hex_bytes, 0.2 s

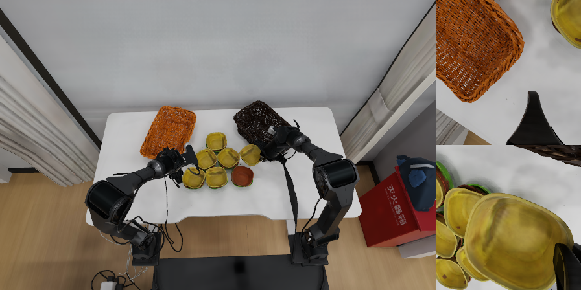R 180 991 509, -26 96 8, 81 26 -52, 4. L -187 971 459, -18 93 31, 40 36 -85, 43. Camera 1152, -1 87 50, 100 1 0

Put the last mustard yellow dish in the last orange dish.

72780D8EF8157985E9FFF6E97288BB7EE7FB7E6888
